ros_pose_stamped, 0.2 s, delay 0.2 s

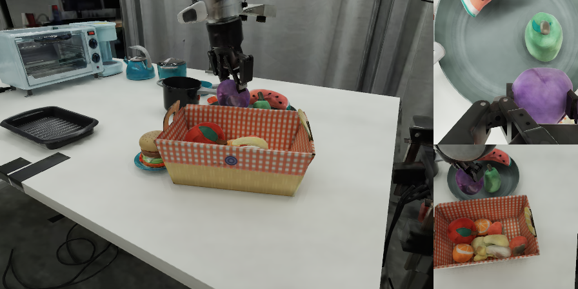R 597 -103 108, -12 -14 -98, -84 54 3, 54. Camera 374 513 316, 35 -81 -47, -92 -40 -1
pose: {position: {x: 0.5973, y: -0.1034, z: 0.1080}, orientation: {x: 0.478, y: -0.873, z: 0.031, w: 0.086}}
gripper: {position: 0.0538}

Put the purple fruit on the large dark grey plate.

pose: {position: {x: 0.6079, y: -0.1068, z: 0.0775}, orientation: {x: 0.481, y: -0.871, z: 0.048, w: 0.082}}
gripper: {position: 0.0143}
